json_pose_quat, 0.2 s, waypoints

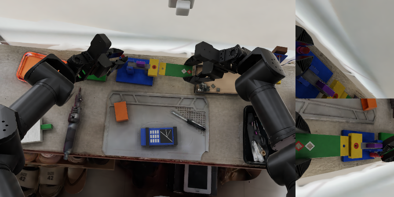R 547 -78 65, 6 61 -79, 100 -9 0, 46. L 597 156 62, 47 -58 -67, -78 -63 0, 20. Camera 155 48 1155, 26 1 -97, 4 -100 0
{"right": {"position": [0.547, -0.078, 0.065], "rotation": [0.219, -0.697, -0.639, -0.241], "gripper": 0.046}, "left": {"position": [0.597, 0.156, 0.062], "rotation": [0.175, 0.826, -0.392, 0.366], "gripper": 0.020}}

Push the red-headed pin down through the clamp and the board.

{"right": {"position": [0.548, -0.078, 0.065], "rotation": [0.218, -0.697, -0.639, -0.241], "gripper": 0.000}, "left": {"position": [0.597, 0.155, 0.063], "gripper": 0.000}}
